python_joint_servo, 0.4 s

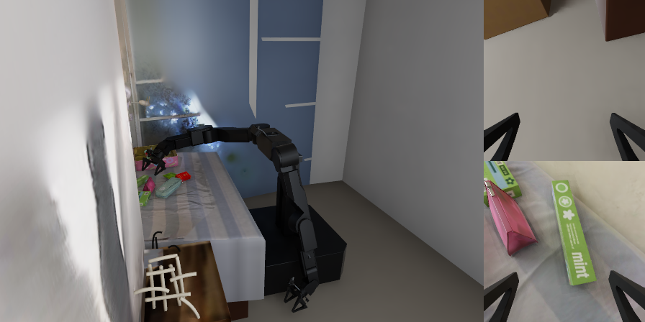R joints -84 32 87 -45 -78 32 33, 807 -209 69, 57 49 -66, 71 -69 9, 98. L joints -8 -19 7 1 -4 0 59, 156 455 -492, 79 20 -58, 0 -95 -32, 99. Torso joints 253. Base. Camera 716 1548 796, -25 -90 -37, -96 26 0
right.servo_j([-1.458, 0.556, 1.523, -0.782, -1.353, 0.562, 0.574])
right.gripper.move(0.098)
left.servo_j([-0.146, -0.331, 0.122, 0.010, -0.075, -0.007, 1.036])
left.gripper.move(0.099)
torso.move(0.253)
base.move(0.000, 0.000, 0.000)

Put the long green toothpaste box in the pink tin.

right.servo_j([-1.440, 0.469, 1.533, -0.642, -1.329, 0.608, 0.524])
right.gripper.move(0.099)
